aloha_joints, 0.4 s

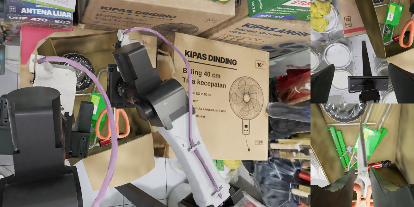R joints 35 125 129 -74 0 26, 373 87 163, 27 20 -94, 17 -97 -16, 24. L joints 11 86 111 -87 5 9, 276 233 301, 47 -1 -88, 1 -100 1, 87. Camera 275 230 851, 12 -35 -93, 6 -93 36
[0.189, 1.502, 1.929, -1.523, 0.089, 0.153, 1.00, 0.604, 2.187, 2.245, -1.287, -0.006, 0.461, 0.27]

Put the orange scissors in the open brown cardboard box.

[0.189, 1.502, 1.929, -1.523, 0.089, 0.153, 1.00, 0.619, 2.152, 1.760, -0.841, -0.078, 0.241, 0.00]
